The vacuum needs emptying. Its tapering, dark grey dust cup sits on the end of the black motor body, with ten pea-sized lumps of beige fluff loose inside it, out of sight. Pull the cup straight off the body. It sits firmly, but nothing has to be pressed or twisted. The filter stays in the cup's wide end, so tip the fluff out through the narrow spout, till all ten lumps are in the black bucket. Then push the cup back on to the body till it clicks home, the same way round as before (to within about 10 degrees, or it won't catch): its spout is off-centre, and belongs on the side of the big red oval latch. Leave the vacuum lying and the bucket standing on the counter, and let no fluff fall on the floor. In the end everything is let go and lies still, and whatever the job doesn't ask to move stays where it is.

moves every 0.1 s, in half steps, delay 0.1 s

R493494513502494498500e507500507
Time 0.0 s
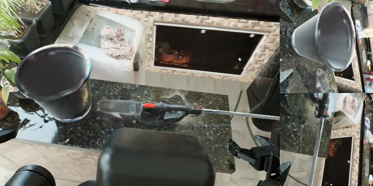C556 R593689331488559580599504513095e567677217 L399653333538559571587502451095e399664235

R469474545507478489500e530502525
R438452582514456477500e558502548
R405438603517438466500e581496570
R388442599516426455500e598486586
R383458583511418445500e607472595
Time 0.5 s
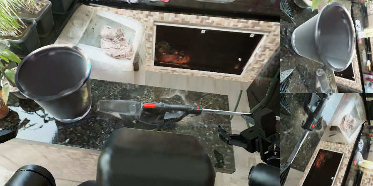C556 R578680347471555578588483545095e579676226 L399653333538559571587502451095e399664235

R402486557505420434500e609456595
R432512533499426428500e606442589
R471532513493436429500e593434574
R508542499488448437500e579434558
R529538495489464449500e558444540
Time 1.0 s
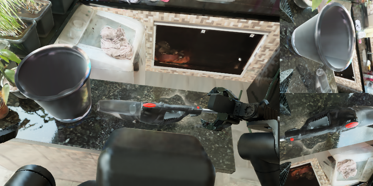C556 R559681356463576553522452585095e602665246 L399653333538559571587502451095e399664235

R530524497493482467500e536462522
R516510500497492486500e515484510
R506502501
hold
hold
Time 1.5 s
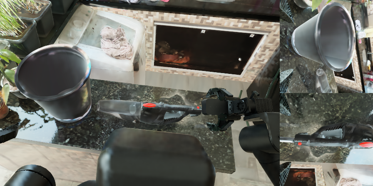C556 R563685356473585546502453588095e608659252 L399653333538559571587502451095e399664235

hold
R498522516e491506507
R485570547e476520522
R466610563e460530534
R463598549e463524530
R476546520e480512516
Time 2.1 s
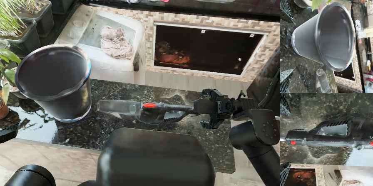C556 R560700364474585546502453588095e605661255 L399653333538559571587502451095e399664235

R491508507
R498498504
hold
hold
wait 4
R498500500500500500460
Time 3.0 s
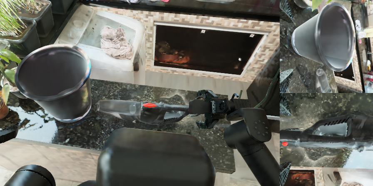C556 R558703366473585546502453588095e602663257 L399653333538559571587502451095e399664235

R498500500500500500460
R500500500500500500460
R502500500500500500460
R502500500500500500460
R500500500500500500460
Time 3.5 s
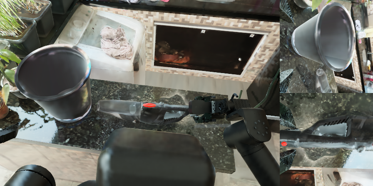C556 R558703366473585546501453588043e602663257 L399653333538559571587502451095e399664235

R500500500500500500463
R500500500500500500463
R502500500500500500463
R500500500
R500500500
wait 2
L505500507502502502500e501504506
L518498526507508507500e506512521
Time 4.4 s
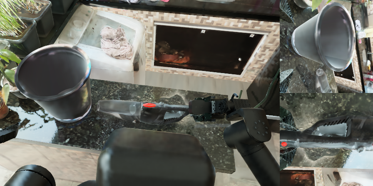C556 R558703366473585546501453588038e602663257 L399653333538559571587502451095e399665236

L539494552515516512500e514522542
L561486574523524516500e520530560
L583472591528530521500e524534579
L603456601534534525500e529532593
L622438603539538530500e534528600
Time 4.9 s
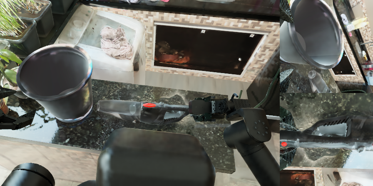C556 R558703366473585546501453588038e602663257 L412649349542553574575525439095e404671248

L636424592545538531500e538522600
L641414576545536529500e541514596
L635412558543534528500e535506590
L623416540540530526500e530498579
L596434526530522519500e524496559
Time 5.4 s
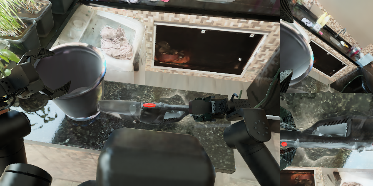C556 R558703366473585546501453588038e602663257 L443630369552538577543566438095e412675270

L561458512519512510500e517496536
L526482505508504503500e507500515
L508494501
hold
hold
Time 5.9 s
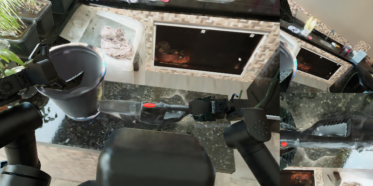C556 R558703366473585546501453588038e602663257 L454623371556532576534575443095e414674277

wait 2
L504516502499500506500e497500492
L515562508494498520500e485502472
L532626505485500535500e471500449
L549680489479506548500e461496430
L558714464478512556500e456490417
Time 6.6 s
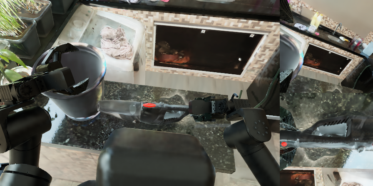C556 R558703366473585546501453588038e602663257 L457638373547545576521578441095e411674271

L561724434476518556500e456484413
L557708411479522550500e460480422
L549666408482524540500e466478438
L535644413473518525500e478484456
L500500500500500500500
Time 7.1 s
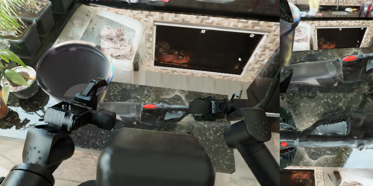C556 R558703366473585546502453588038e602663257 L469669363534561572484579441096e402671257

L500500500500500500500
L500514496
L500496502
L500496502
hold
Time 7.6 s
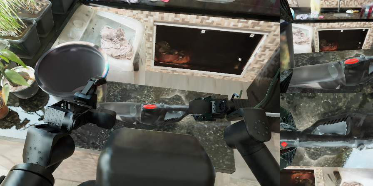C556 R558703366473585546502453588038e602663257 L468667364533560573484580442096e402671257

hold
L510546477491502505500e504502482
L529622427477504512500e509504445
L538644405471506513500e513504431
L526586436481504506500e508502459
L510526479494502501500
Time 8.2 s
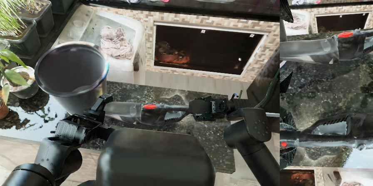C556 R558703366473585546502453588038e602663257 L473687352530571564477570433096e404671249

L502504496
hold
hold
L503512510e506504505
L509538535e514510517
L516566562e525518535
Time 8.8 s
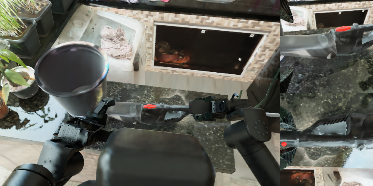C556 R558703366473585546502453588038e602663257 L474689353530571564477570433096e405672249

L519580574e530520545
L519574568e528518545
L513550548e521512532
L508520521e511506515
L503504506
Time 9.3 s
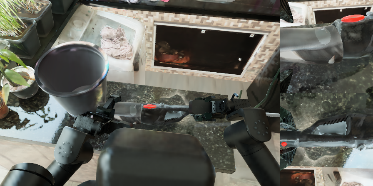C556 R558703366473585546502453588038e602663257 L477704367530571564477570432096e410675257

hold
hold
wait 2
L502500500500498498460
L500500500500498500460
L500500500500500500460
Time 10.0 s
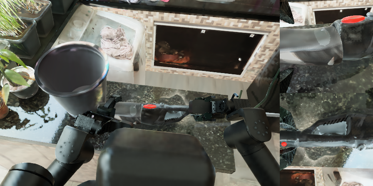C556 R558703366473585546502453588038e602663257 L478704368530571564478570432085e410675257

L500500500500500500460
L500500498498500500460
L500500498498500500460
L500500498500500500460
hold
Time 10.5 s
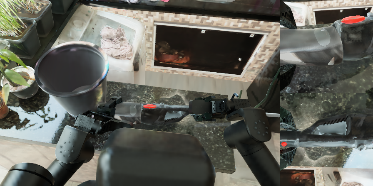C556 R558703366473585546502453588038e603663257 L478704368530571564478570432072e410675257

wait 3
R502500500500498500490 L503502494
R504500500500496500490 L503502490500496500490
R504500500500494500490 L505502488
R506500501 L507502487498496498490
R506500501500496498490 L507500489
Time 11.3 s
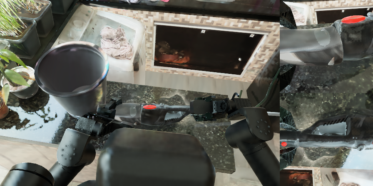C556 R558703366471585545499453588038e603662257 L477704366528571565479570432072e411676256

R506500501 L507500491
R506500501500496500490 L507500491500498500490
R506500501 L507500491
R506500501500496498490 L507500493
R506500501 L507500493500498498490
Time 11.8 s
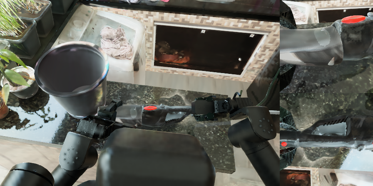C556 R559703366470585544497453588038e604661257 L478704364527571565480570431072e413676254

R506500501 L507500493
R506500501500498500490 L507500493
R504500500 L507500495
R506500501500498500490 L507500495500498500490
R506500503 L507500495
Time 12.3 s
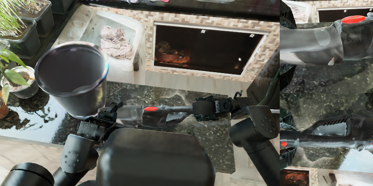C556 R559703366469585543495453588038e605661257 L478704363526571566482570431072e413677253

R506500503500498498490 L507500493
R504500500502496498490 L505500494
R504500500 L507500495498498500490
R504502500 L507500495
R504500500500498500490 L505500494
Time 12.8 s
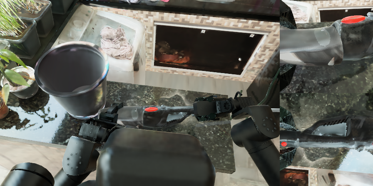C556 R560703366469585543493453588038e605660257 L479704362525571566483570431072e415677252

L502500496
hold
hold
hold
L498500500
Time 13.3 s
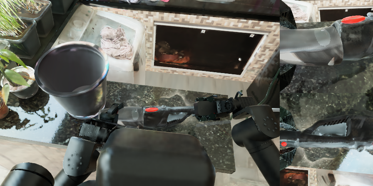C556 R560703366469585543493453588038e605660257 L479704361525571566483570430072e415677252

L492498499
L488496499
L482496500
L480496502
L476498504
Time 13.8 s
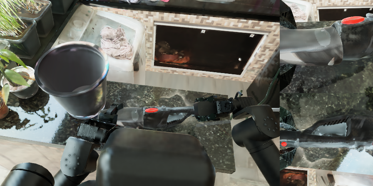C556 R560703366468585542492453588038e606660257 L479704360526572564483569430072e414677251

R504498502 L473498505
R506498505 L471498507
R506498505 L471496507
R506498505 L479496506
R504498504 L483494504
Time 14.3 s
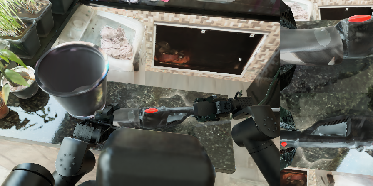C556 R560703366468585542492453588038e606660257 L475705360525573564483568429072e411675250

L481474506
L479460506
L485466509
L493482507
L495490506
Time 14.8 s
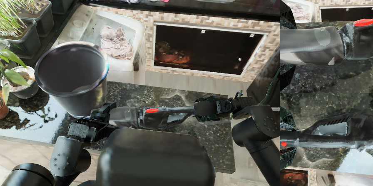C556 R560703366469585542492453588038e606660257 L472701359525573564483569429072e408674250

L495490508
L495492508
L495492508
L497492506
L500494504
L500496504
hold
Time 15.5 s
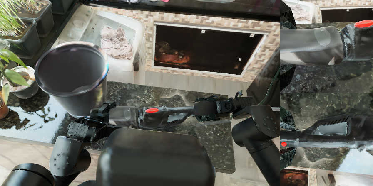C556 R560703366469585543492453588038e606660257 L472700360525572565483569430072e408674250

hold
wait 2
L502476496502500496490
L503454492503500490490
L508420485502498484490
L510398479502496482490
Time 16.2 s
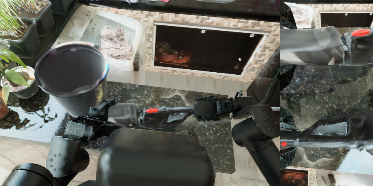C556 R560703366469585543492453588038e606660257 L472694359528570566486571431072e409674250

L518382480506496479490
L516382479506496479490
L516382481506494479490
L516380485506492479490
L505384507506494479490
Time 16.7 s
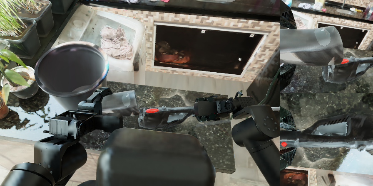C556 R560703366469585543492453588038e606660257 L474666354535563569502574432072e414677255

L493386527506494480490
L466400557508492483490
L456412576508492485490e482472601
L441426585505488486490e467462591
L441426585507490489490
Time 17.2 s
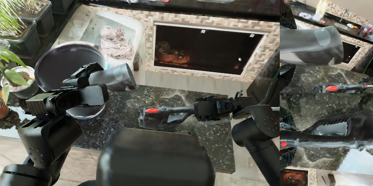C556 R560703366469585543492453588038e606660257 L469643364541554573518574435072e419676277

L441430585505490486490
L441430585505490486490
L442430583505490486490e464450561
L442430581506490484490e458446554
L447440567503492488490
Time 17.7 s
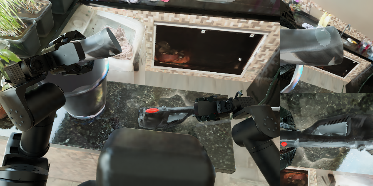C556 R560703366469585543492453588038e606660257 L456626385541546579532574440072e414667293

L460452554503494488490
L479474530503496492490
L493492509e490490503
Le486494499
hold
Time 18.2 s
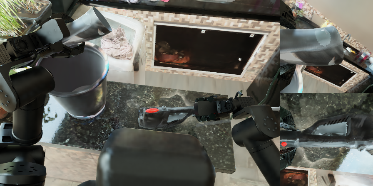C556 R560703366469585543492453588038e606660257 L449618394541541581539572444072e411661299

L504504498
L504504498
L502502500
hold
hold
hold
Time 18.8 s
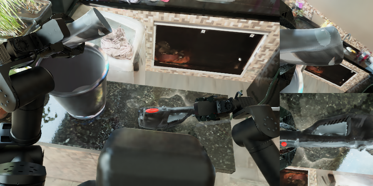C556 R560703366469585543492453588038e606660257 L449618394541542581539572443072e412661299

hold
L498496504507496493490
L495492508512492483490
L493492509517488474490
L491490511519486470490
L491494509519486468490
L491492509519486468490
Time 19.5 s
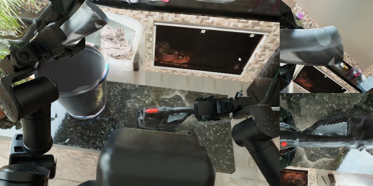C556 R560703366469585543492453588038e606660257 L448615397539522589557570458072e421669293

L489494509519486468490e543536452
L489492509519488468490e533530451
L487496509519486470490
L489494511519486470490
L493496511519486468490e544520458
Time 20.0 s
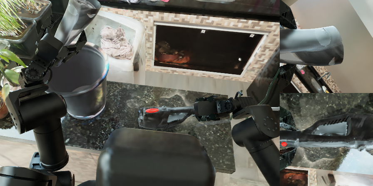C556 R560703366469585543492453588038e606660257 L445611400529494595579557479072e434678283

L489496511519486468490e532514461
L493500511517488472490
L495498514519488470490
L495496514519488468490e498506476
L497498512519488470490e490504481
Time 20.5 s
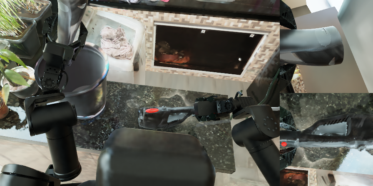C556 R560703366469585543492453588038e606660257 L441608403511469594594533500072e443681275

L499498510516490476490
L501500510514492479490
L501500506507496489490e496500502
L506500503e490500501
L504498500
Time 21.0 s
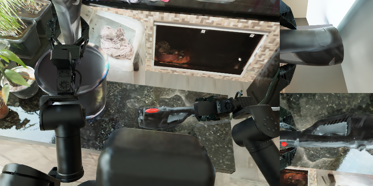C556 R560703366469585543492453588038e606660257 L440607405497458591598516511072e443681273

hold
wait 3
L507496495502502504490e498500498
L523492486502504516490e485502492
L547490474503508534490e465502485
L576492461503514553490e446500477
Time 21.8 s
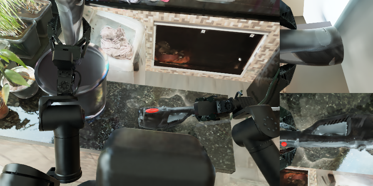C556 R560703366469585543492453588038e606660257 L445605403506457590596528508072e438681271

L600506448501518566490e433498469
L617528435498520576490e421492462
L628558424496522586490e412486459
L627588412493524592490e406478457
L614618403489526595490e406470458
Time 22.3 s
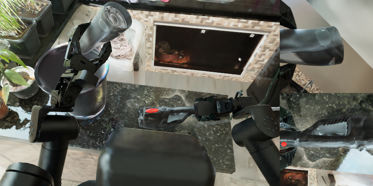C556 R560703366469585543492453588038e606660257 L471613388543474586560580494072e422679264

L593638397486524597490e405462460
L565646392487522593490e409454465
L537644389487520589490e415450469
L508634394490516583490e424446474
L487614404491512573490e434448479
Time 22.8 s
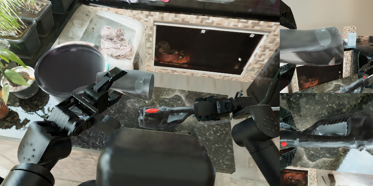C556 R560703366469585543492453588038e606660257 L488648362558530576477595479072e400669256

L476592415492510562490e445452487
L473566431495508550490e457458492
L475544449496504536490e468468495
L485524470498502520490e482482498
L493508487499502508490e492492497
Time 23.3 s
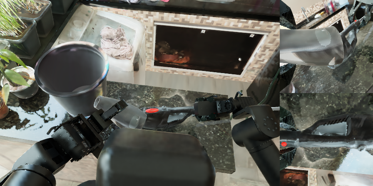C556 R560703366469585543492453588038e606660257 L482668345541558570435573478072e388659254

L496502498
hold
hold
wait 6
L493510513496492496490e511512493
L474544542486474483490e538536480
